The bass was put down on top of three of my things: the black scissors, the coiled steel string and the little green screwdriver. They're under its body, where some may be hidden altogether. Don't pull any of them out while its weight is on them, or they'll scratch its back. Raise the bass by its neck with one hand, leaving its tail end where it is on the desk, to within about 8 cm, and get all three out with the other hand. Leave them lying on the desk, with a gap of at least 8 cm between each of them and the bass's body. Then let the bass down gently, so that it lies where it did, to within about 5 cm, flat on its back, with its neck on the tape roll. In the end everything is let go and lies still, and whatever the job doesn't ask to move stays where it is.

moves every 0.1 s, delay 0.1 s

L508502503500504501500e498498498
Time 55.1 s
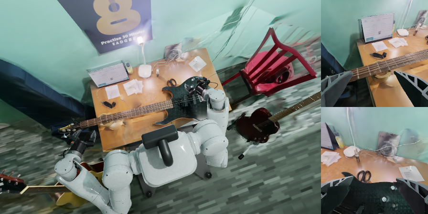C577 R547758350456559568584499554080e576745232 L387759270506559581600500493079e446731171

L529506511499514503500e491492494
L560512518498528504500e482484490
L588519515498539503500e475477487
L606523502498544500500e473473487
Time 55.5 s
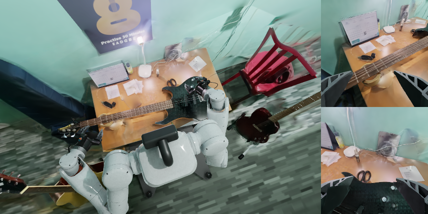C577 R547758350456559568584499554080e576745232 L407763276529561574591506460079e441726168

L612521486499544497500e473472489
L605516473500541494500e475473492
L586510468500533493500e479478495
L554504475499520495500e488486497
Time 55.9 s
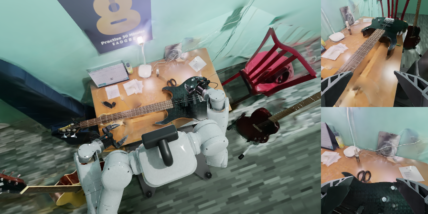C577 R547758350456559568584499554080e576745232 L447769269567557547556502417079e432717165

L523501487499508497500e496493498
L506500496
hold
hold
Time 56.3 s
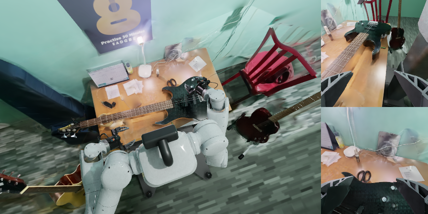C577 R547758350456559568584499554080e576745233 L453769265572556542550500414079e429715165

hold
R497500501e500500501
R489498503501498502500e499502504
R476496505501495504500e498504509
R464494508502493506500e498506515
R451491509503490507500e497507519
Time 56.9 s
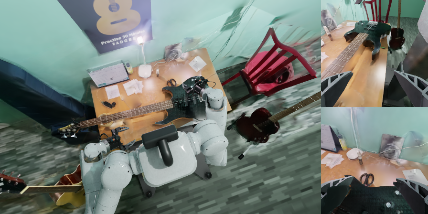C577 R539757352450555567581502559080e575747236 L453769265572556542550500414079e429715165

R442488508503488508500e496507524
R433484506503486509500e495508528
R426481503503485510500e494507531
R420479498504483509500e494506534
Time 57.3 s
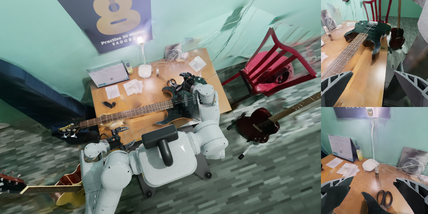C577 R514752354432546558568509572080e573749246 L453769265572556542550500414079e429715165

R417478492504481508500e493505537
R415477485503480508500e492503540
R415478478503479506500e492501542
R418481470504478504500e492498542
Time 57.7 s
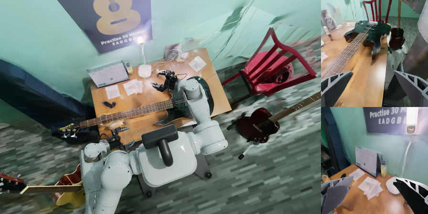C577 R480743348415535539545512588080e570750260 L453769265572556542550500414079e429715165

R422485463504478502500e492495543
R429491458503479500500e492493542
R436498454503479498500e492490542
R445506452503480495500e493487541
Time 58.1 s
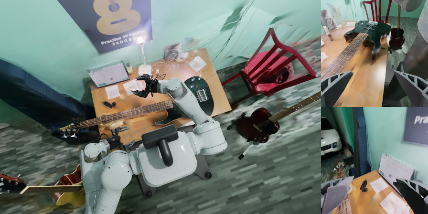C577 R451739331406533513517509598080e567748276 L453769265572556542550500414079e429715165

R454514452503482493500e494485540
R464522454504483492500e495483538
R474530458504484490500e495481536
R483536465504487488500e495480533
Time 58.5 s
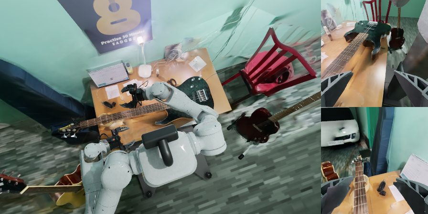C577 R436747312410542492494505600080e565742291 L453769265572556542550500414079e429715165

R491539471504489487500e496479531
R499542477504490487500e497479528
R506542485504492487500e499479525
R510541492504494488500e499480522
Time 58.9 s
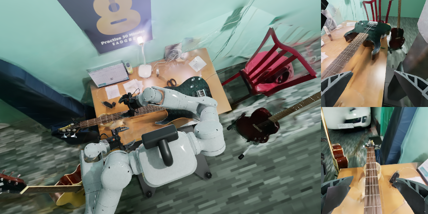C577 R435763302420558483481503598080e563734302 L453769265572556542550500414079e429715165

R513538497505496489500e500481519
R515535500504497489500e500483516
R515530502503497490500e500485513
R514524505503498492500e500488510
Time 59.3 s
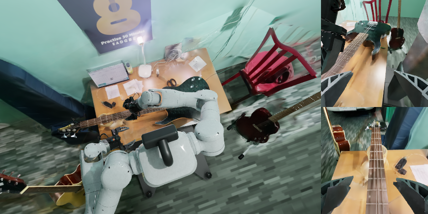C577 R440777301430569482476501597080e563728308 L453769265572556542550500414079e429715165

R511518505503499495500e501491507
R507511503502500497500e501495504
R504505502e501498502
R501501501
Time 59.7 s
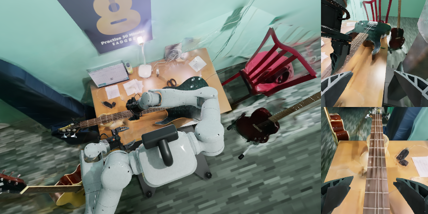C577 R443781302434573483476500597080e563725310 L453769265572556542550500414079e429715165

R501501501
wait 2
R498504503501500494500
R495507505503500488500
R484513500502499492500
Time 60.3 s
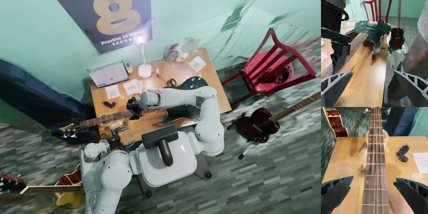C577 R443784304441579485476500597080e559725311 L453769265572556542550500414079e429715165

R478520496501499497500
R479527494
R478527492e473503498
R479527492e473502497
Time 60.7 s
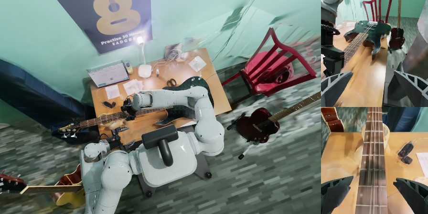C577 R434792302442580485476500597080e548726311 L453769265572556542550500414079e429715165

R480526494
R483520496
R488516495
R494508497500500500460
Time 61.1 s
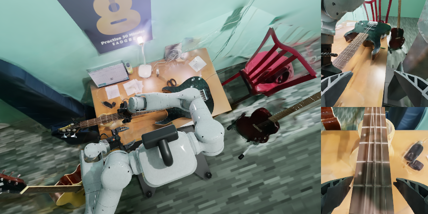C577 R427800301443581486476500597080e541728309 L453769265572556542550500414079e429715165

R498503497500500500460
R500501498500500500460
R499501500500500500460
R499501500500500500460
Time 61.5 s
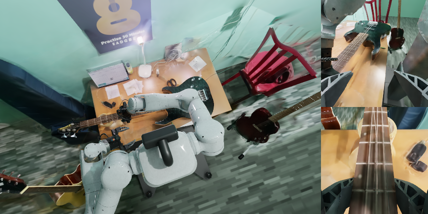C577 R427801300443581486476500597053e539728309 L453769265572556542550500414079e429715165

R499500500500500500460
R500494500500500501490
R501487500500500502490
R502474501499500504490
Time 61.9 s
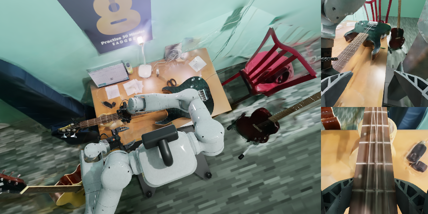C577 R427800299442580485475500597054e541728309 L453769265572556542550500414079e429715165

R502465502499500506490
R504453504498500508490
R504442506498500511490
R506435507498500512490
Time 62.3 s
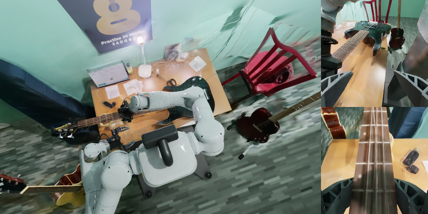C577 R430785299436575483475501597054e549725312 L453769265572556542550500414079e429715165

R509433507498500512490e531482511
R512432508499501512490e532481510
R514432509499501512490
R516434509499500512490
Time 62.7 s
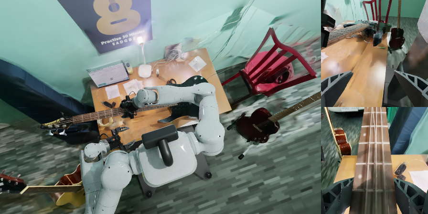C577 R436762301426564480475502597054e562720314 L453769265572556542550500414079e429715165

R518435510499500512490
R520436510499500512490
R522436510499501512490
R525438511500501512490
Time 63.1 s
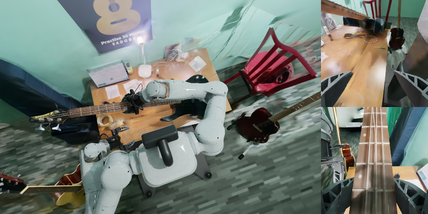C577 R444740303418553478475502597054e575714314 L453769265572556542550500414079e429715165

R527438510500500512490
R529440511499500511490
R531442512500501511490
R533443513500501512490
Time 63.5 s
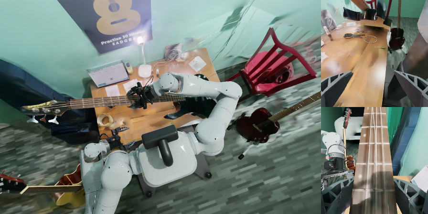C577 R456718306412540476475502597053e589707309 L453769265572556542550500414079e429715165

R535445512500501511490
R537447512500501511490
R538449512500501511490
R540452513499501511490
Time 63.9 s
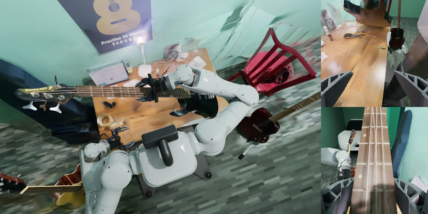C577 R470699310407526475474502597054e603698300 L453769265572556542550500414079e429715165

R541453513499501511490
R542456514500502510490
R542459515500502509490
R537465514500501508490
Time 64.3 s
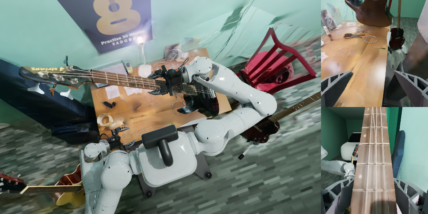C577 R487683314404512474474501597053e613687289 L453769265572556542550500414079e429715165

R532471513500501507490
R524478510500502506490
R519483508500502504490
R510490504
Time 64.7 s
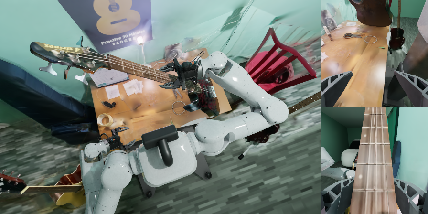C577 R497674317403505475475501597053e617681282 L453769265572556542550500414079e429715165

R504494503
R501496502
R501496502
R501496502
R501496502
R501496502
R501496502
R501496502 L500502501e501502501
R501496502 L502507504500499499500e503507503
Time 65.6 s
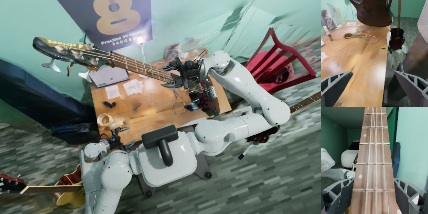C577 R497674317403504475475501597053e618680280 L453770265572556541550500413079e430716165

R501496502 L505513509499497498500e506515506
R501496502 L509519514498496496500e508522510
R501496502 L515523520498496494500e509529516
R501496502 L523527525498497493500e511534522
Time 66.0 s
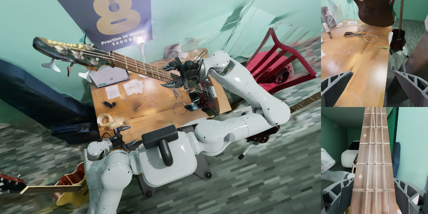C577 R497674317403504475475501597053e618680280 L457777270573554543553495416079e432723169

R501496502 L532529529497499493500e512537528
R501496502 L542529533497502493500e512539534
R501496502 L552527537498504493500e512540541
R501496502 L561524539498507494500e512538547
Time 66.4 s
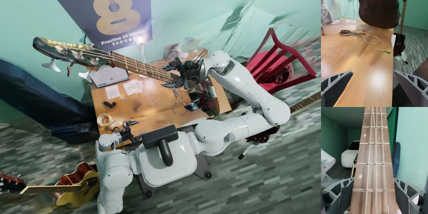C577 R497674317403504475475501597053e618680280 L472789282578549540551487415079e437737182

R501496502 L569520538498511496500e511535553
R501496502 L573515537499514499500e510531558
R501496502 L573512533500516502500e510525561
R501496502 L570510528502518505500e509519562
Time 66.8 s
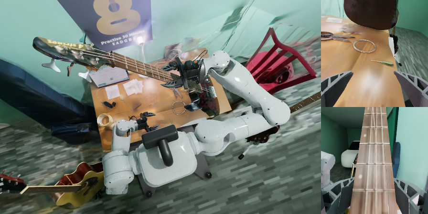C577 R497674317403504475475501597053e618680280 L500797296584549524535483408079e441749203

R501496502 L565509523503519508500e508513562
R501496502 L556509519504518511500e507507559
R501496502 L546509515505517513500e507502555
R501496502 L536510513506516513500e506499549
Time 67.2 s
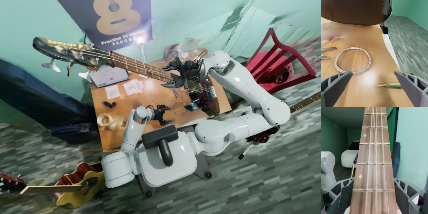C577 R497674317403504475475501597053e618680280 L522801303580560505513491401079e444753225

R501496502 L526509511506514513500e505496543
R501496502 L517509510506510512500e504495534
R501496502 L511507508505507509500e503495524
R501496502 L505504505503504506500e502497515
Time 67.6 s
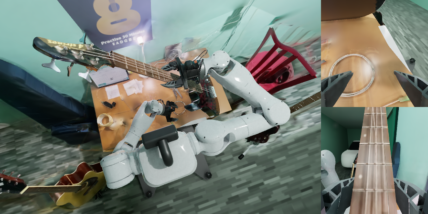C577 R497674317403504475475501597053e618680280 L530805306570572498499499400079e445752238

R501496502 L502501503501502503500e501498507
R501496502 L501500502
R501496502
R501496502
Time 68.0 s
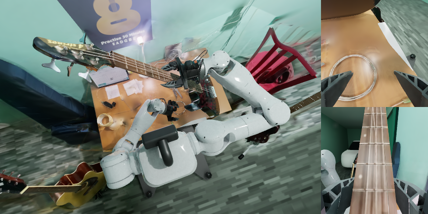C577 R497674317403504475475501597053e618680280 L531805307568573498497500400079e446751241

R501496502
R501496502
R501496502
R501496502
R501496502
R501496502 L500502500500500500460
R501496502 L501503499500500500460
R501496502 L501504499500500500465
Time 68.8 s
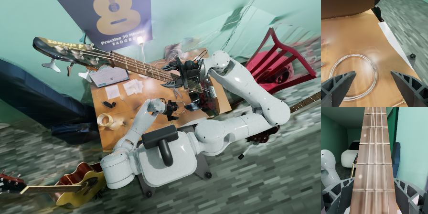C577 R497674317403504475475501597053e618680280 L531806307568574498497500400047e446751241

R501496502 L502503498500500499484
R501496502 L501503498500500499494
R501496502 L501503498
R501496502 L502504499
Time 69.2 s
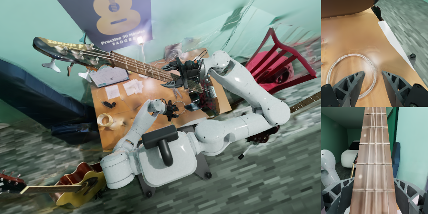C577 R497674317403505475475501597053e618680280 L531807307568573498497500400031e446752241

R501496502 L502504498
R501496502 L502504498
R501496502 L502503498
R501496502 L502503498
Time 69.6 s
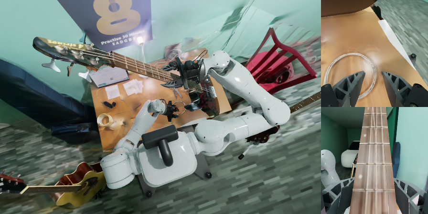C577 R497674317403505475475501597053e618680280 L531809307568573498497500400031e447752240

R501496502 L502503498
R501496502 L501504498
R501496502 L501504498
R501496502 L501503499
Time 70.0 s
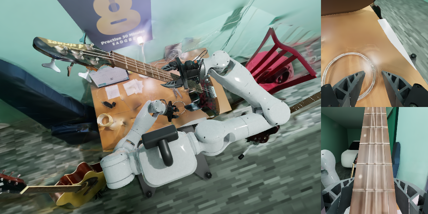C577 R497674317403505475475501597053e618680280 L532810306568573498497500400031e447752240

R501496502 L501504499
R501496502 L501504499
R501496502 L501504499
R501496502 L502504499
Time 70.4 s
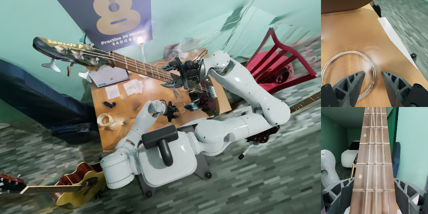C577 R497674317403505475475501597053e618680280 L532811306568573498497500400031e447752240

R501496502 L501503499
R501496502 L501504499
R501496502 L501504499
R501496502 L501504499
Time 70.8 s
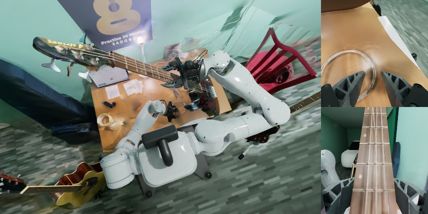C577 R497674317403505475475501597053e618680280 L532813306568573498497500400031e448752240

R501496502 L501504499
R501496502 L501504499
R501496502 L500500500
R501496502 L500500500
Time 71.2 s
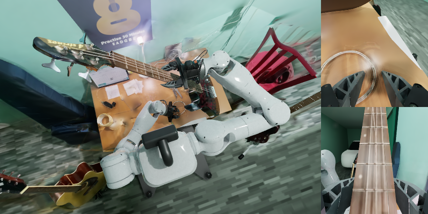C577 R497674317403505475475501597053e618680280 L533813306569573498497500400031e448752241

R501496502
R501496502
R501496502 L500500500500500500469
R501496502 L500500500500500500469
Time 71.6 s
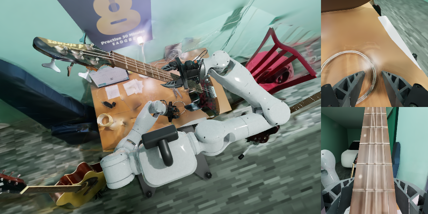C577 R497674317403505475475501597053e618680280 L533813306569573498497500400018e448752241

R501496502 L500501500500500500483
R501496502
R501496502
R501496502
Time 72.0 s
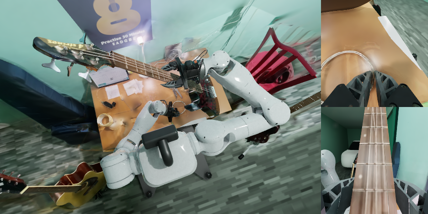C577 R497674317403505475475501597053e618680280 L533813306569573498497500400005e448752241

R501496502 L499496500
R501496502 L499491500
R501496502 L497481500
R501496502 L494473500
R501496502 L480466499
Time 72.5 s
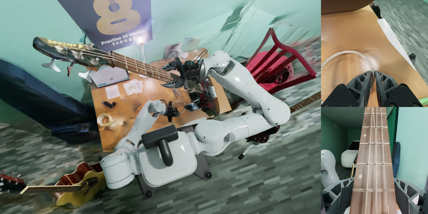C577 R497674317403505475475501597053e618680280 L531807306568573497497499400005e445751239

R501496502 L469461497
R501496502 L460462497
R501496502 L458463496
R501496502 L474479499e473492497
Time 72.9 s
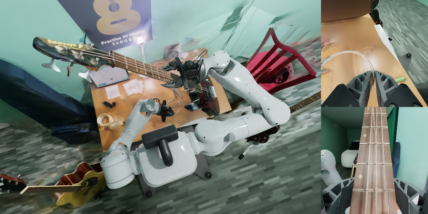C577 R497674317403505475475501597053e618680280 L517793303568573497496499400005e436750237

R501496502 L492492501e486495501
R501496502 L501498499
R501496502 L501498499
R501496502
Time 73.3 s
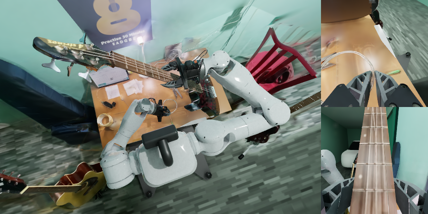C577 R497674317403505475475501597053e618680280 L515791303568573498497500400005e430749235

R501496502
R501496502
R501496502
R501496502
R501496502
R501496502 L488506504499496499497e494499494
R501496502 L454521513497485498497e481496477
R501496502 L407539522495471498497e465489458
R501496502 L366545523496461500497e456480447
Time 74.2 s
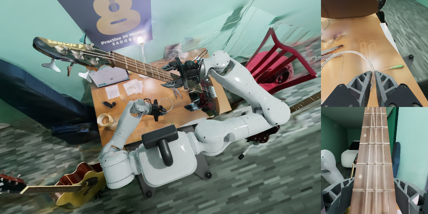C577 R497674317403505475475501597053e618680280 L498798309571570510517497401005e424746228

R501496502 L346537519499459503497e455472447
R501496502 L356521511502465506497e463470457
R501496502 L400509504502477506497e477478473
R501496502 L458502500501491502497e491490488
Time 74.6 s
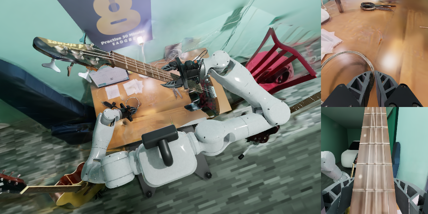C577 R497674317403505475475501597053e618680280 L444807314554573541561500421005e410737213

R501496502 L492501499
R501496502
R501496502
R501496502
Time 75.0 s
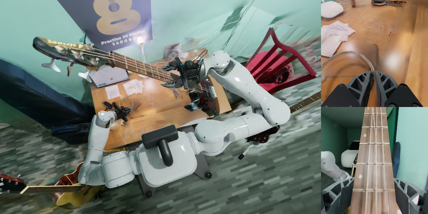C577 R497674317403505475475501597053e618680280 L442807314554573542562500421005e409736211

R501496502
R501496502
R501496502
R501496502
R501496502 L500505500
R501496502 L500511500
R501496502 L500513499
R501496502 L500512500
R501496502 L500508501
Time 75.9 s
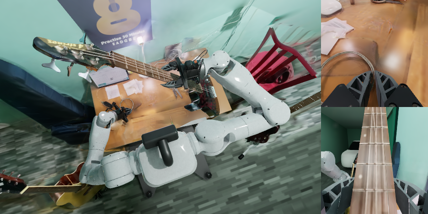C577 R497674317403505475475501597053e618680280 L442811314554573542562500421005e410737211

R501496502 L500504501
R501496502 L499502501500500501517
R501496502 L499503501500500501517
R501496502 L500498500500500501513
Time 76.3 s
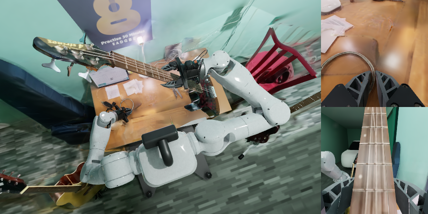C577 R497674317403505475475501597053e618680280 L442813314554573542562500421018e410737212

R501496502 L500492500
R501496502 L502482502
R501496502 L504475504
R501496502 L516467512500500500505
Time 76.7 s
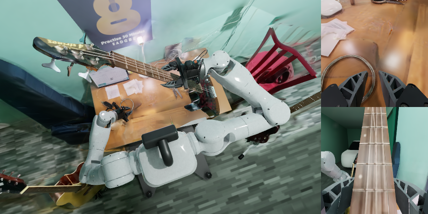C577 R497674317403505475475501597053e618680280 L443807315553573542562500421020e409737212

R501496502 L525464519500500500505
R501496502 L533462526
R501496502 L535465528
R501496502 L523479518
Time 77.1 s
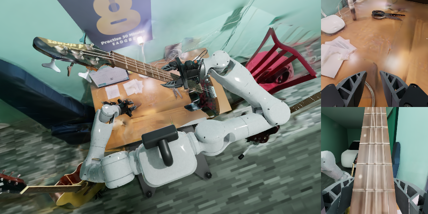C577 R497674317403505475475501597053e618680280 L454793323553574542562499422024e410737216

R501496502 L509491507
R501496502
R501496502
R501496502
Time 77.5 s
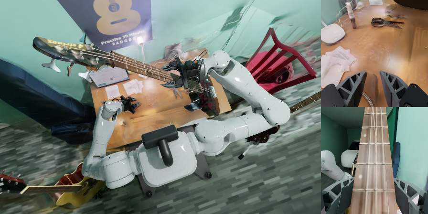C577 R497674317403505475475501597053e618680280 L457791325553573542562500421024e411739220

R501496502
R501496502
R501496502
R501496502 L501501501e501501500
R501496502 L506501505501499498500e502502502
R501496502 L515501512503498495500e505504505
R501496502 L523501518504497494500e508506509
R501496502 L530501522504496492500e510508513
